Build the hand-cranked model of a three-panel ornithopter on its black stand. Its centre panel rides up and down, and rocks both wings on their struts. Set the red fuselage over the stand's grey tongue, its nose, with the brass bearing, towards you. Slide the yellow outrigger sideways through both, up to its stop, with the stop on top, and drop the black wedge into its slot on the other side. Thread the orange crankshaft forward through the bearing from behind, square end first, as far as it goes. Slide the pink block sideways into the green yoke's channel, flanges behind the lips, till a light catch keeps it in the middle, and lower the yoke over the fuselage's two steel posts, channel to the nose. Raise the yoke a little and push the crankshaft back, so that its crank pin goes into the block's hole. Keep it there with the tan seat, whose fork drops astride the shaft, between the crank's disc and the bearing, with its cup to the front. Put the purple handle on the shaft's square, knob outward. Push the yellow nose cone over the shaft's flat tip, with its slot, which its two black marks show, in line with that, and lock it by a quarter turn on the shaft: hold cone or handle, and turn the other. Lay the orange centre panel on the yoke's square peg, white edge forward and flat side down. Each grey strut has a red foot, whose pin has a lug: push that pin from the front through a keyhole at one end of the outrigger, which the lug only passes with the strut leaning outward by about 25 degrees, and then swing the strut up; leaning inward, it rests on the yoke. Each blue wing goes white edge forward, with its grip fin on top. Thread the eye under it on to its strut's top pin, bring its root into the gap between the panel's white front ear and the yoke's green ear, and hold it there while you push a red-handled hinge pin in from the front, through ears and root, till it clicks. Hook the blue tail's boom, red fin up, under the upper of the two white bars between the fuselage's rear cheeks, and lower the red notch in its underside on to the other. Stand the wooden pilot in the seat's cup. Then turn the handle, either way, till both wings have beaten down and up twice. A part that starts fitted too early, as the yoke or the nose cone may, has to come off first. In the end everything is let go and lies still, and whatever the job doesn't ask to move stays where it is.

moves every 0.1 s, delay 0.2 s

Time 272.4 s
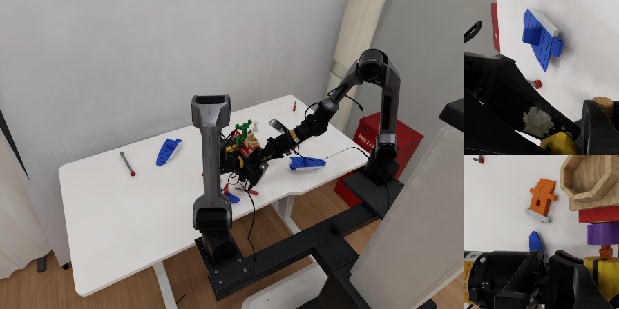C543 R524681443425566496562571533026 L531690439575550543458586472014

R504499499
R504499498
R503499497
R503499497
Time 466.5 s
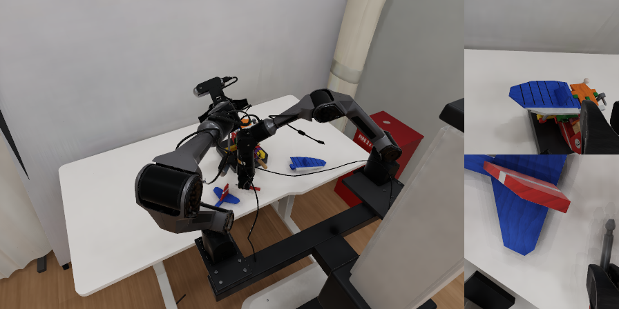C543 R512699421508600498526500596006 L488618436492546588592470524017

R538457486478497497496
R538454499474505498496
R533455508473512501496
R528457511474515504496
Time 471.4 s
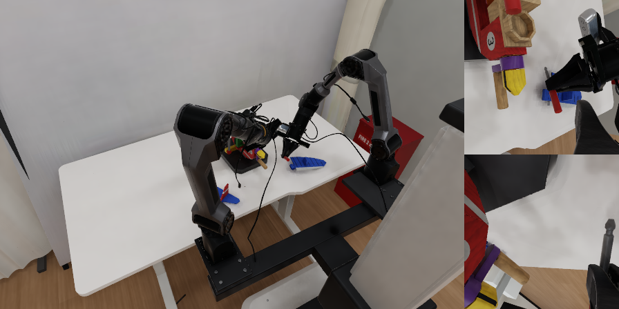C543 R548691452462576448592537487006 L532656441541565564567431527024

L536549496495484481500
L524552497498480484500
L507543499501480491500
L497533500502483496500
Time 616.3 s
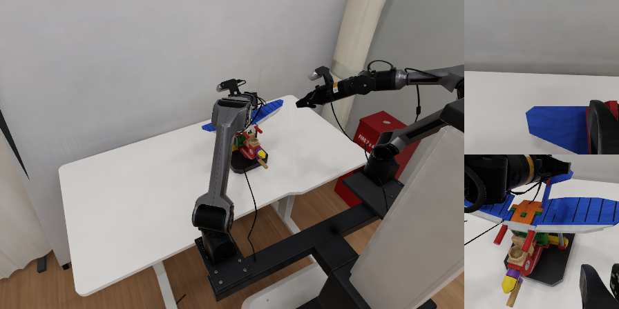C543 R556636467433561542564519574016 L487662509458553574586496551005

L502506499
L503506500
L503506500
L503506500
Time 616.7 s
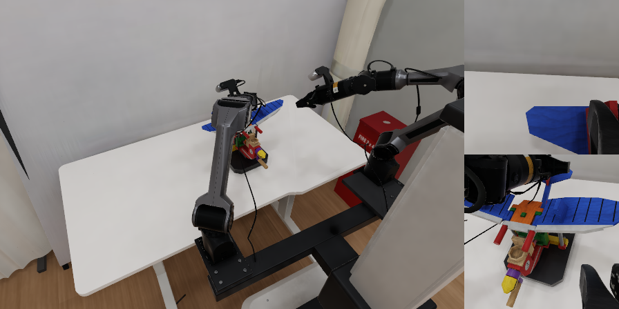C543 R556636467433561542564519574016 L487662509458553574586496552005

L504504501
L504503501
L504503501
L505503501
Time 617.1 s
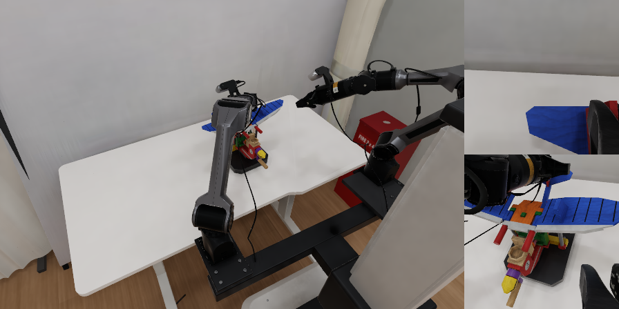C543 R556636467433561542564519574016 L487663509458553574586496552005

L505503500
L505503500
L505504500
L502503500
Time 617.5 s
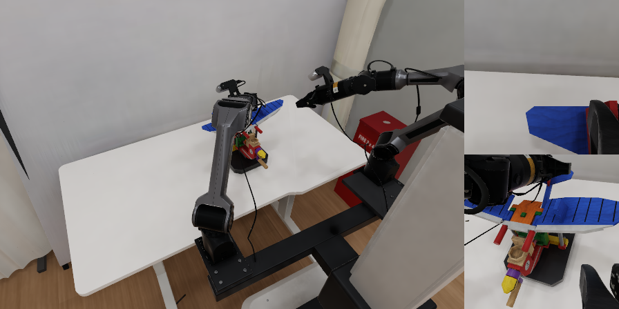C543 R556636467433561542564519574016 L488663509458553574586496551005

L497502499
L495501498
L495502498
L494502498
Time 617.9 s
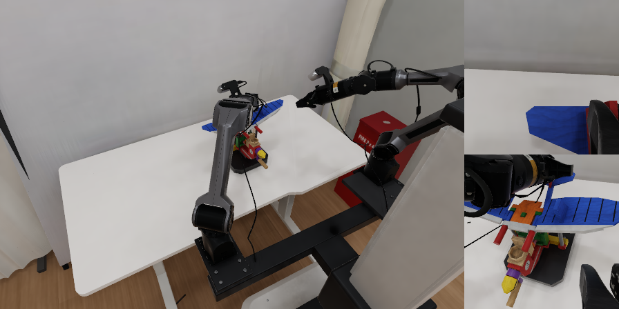C543 R556636467433561542564519574016 L489663509458553574586496551005

L494502497
L493502497
L493502497
L492503497
L492503496
L494503497
L497503498
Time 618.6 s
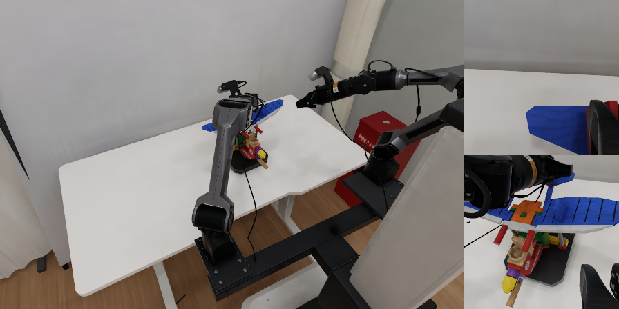C543 R556636467433561542564519574016 L488663509458553574586496552005

L497503499
L497503499
L498506499
L497509499
L497509499
L497508499
L497508499
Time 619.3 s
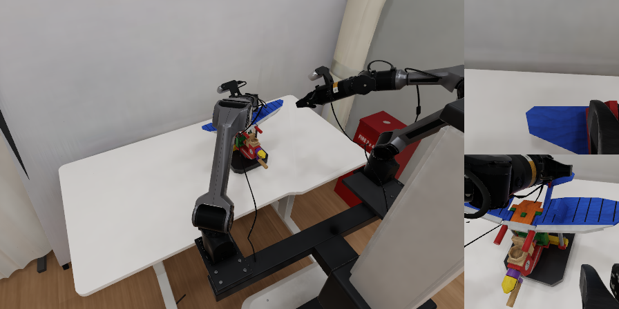C543 R556636467433561542564519574016 L488663509458553574586495552005

L498509499
L498509499
L497509499
L498508499
L498508498
L498507498
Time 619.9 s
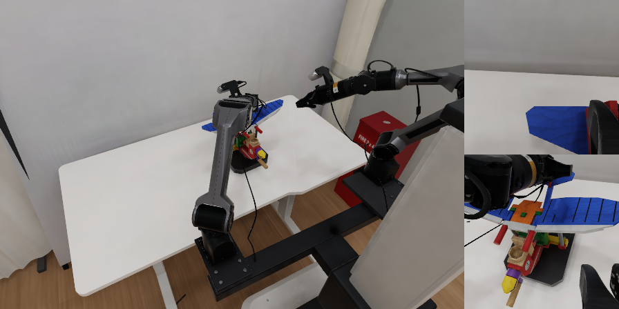C543 R556636467433561542564519574016 L488663509458552574586495551005

L498507498
L498506498
L498506498
L498506498
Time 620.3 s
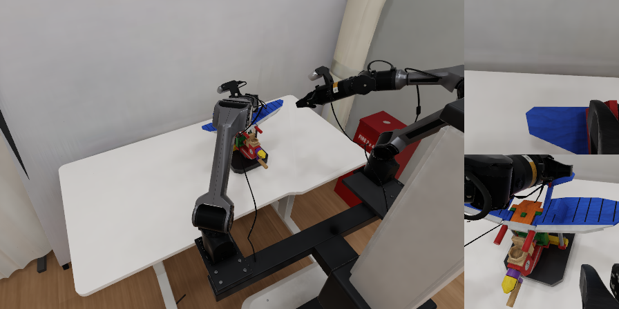C543 R556636467433561542564519574016 L488663509458552574586495552005

L499505498
L499505499
L500504499
L500504499
L500504499
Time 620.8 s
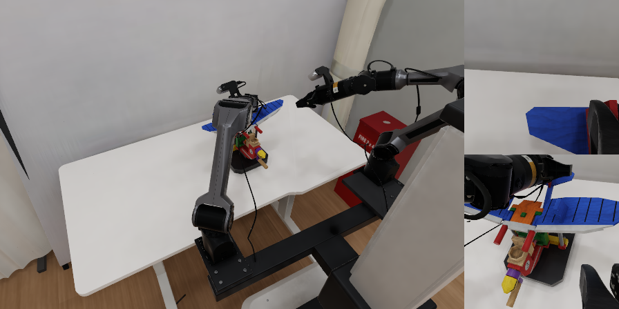C543 R556636467433561542564519574016 L488664509458552574585495552005

L500503499
L500503499
L500503499
L500503499
L501502499
L501502499
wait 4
L501497500
L501493500
L501489500
L501485500
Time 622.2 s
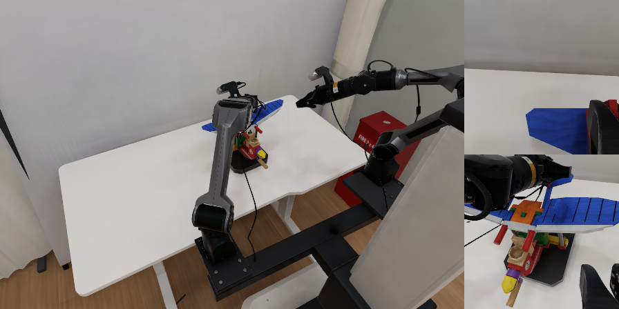C543 R556636467433561542564519574016 L488665509458553574586497552005

L500478502
L500475502
L500476502
L501477502503500501496
